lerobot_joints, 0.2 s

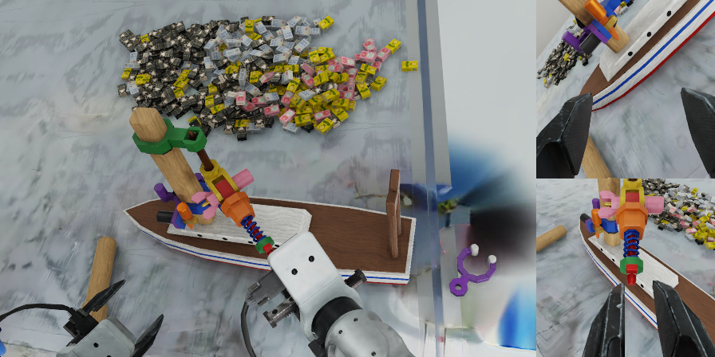R joints -4 -49 41 -22 33 2 -3, 252 -61 170, 70 62 -35, 67 -74 2, 17. L joints 14 50 -39 -6 9 -8 26, 217 140 99, 89 -31 -33, -46 -65 -60, 59. Camera 0 -198 717, 53 25 -81, 14 -97 -21
{"right_j1.pos": -3.7, "right_j2.pos": -49.0, "right_j3.pos": 41.3, "right_j4.pos": -21.6, "right_j5.pos": 33.1, "right_j6.pos": 2.0, "right_j7.pos": -3.5, "right_grip.pos": 21, "left_j1.pos": 13.9, "left_j2.pos": 50.2, "left_j3.pos": -39.0, "left_j4.pos": -6.1, "left_j5.pos": 9.0, "left_j6.pos": -8.3, "left_j7.pos": 25.6, "left_grip.pos": 72}

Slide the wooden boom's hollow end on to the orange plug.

{"right_j1.pos": -3.7, "right_j2.pos": -49.0, "right_j3.pos": 41.3, "right_j4.pos": -21.6, "right_j5.pos": 33.1, "right_j6.pos": 2.0, "right_j7.pos": -3.5, "right_grip.pos": 21, "left_j1.pos": 18.6, "left_j2.pos": 50.7, "left_j3.pos": -36.3, "left_j4.pos": -12.8, "left_j5.pos": 0.1, "left_j6.pos": -1.7, "left_j7.pos": 24.2, "left_grip.pos": 73}
